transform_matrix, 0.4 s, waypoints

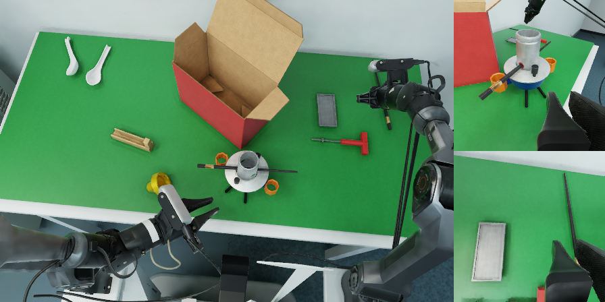R 464 -368 95, 56 -5 -83, 9 -99 12, 22. L 135 44 127, 52 -78 -35, -83 -56 1, 20. Camera -30 1 861, 38 2 -93, 7 -100 0
right matrix: 0.826 0.088 0.556 0.464 0.138 -0.989 -0.047 -0.368 0.546 0.116 -0.830 0.095; gripper: 0.022
left matrix: 0.203 -0.827 0.525 0.135 -0.282 -0.563 -0.777 0.044 0.938 0.010 -0.347 0.127; gripper: 0.020

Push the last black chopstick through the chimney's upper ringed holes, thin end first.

right matrix: 0.849 0.113 0.516 0.517 0.126 -0.992 0.008 -0.427 0.512 0.058 -0.857 0.072
left matrix: 0.199 -0.825 0.529 0.135 -0.282 -0.565 -0.775 0.045 0.938 0.005 -0.345 0.126
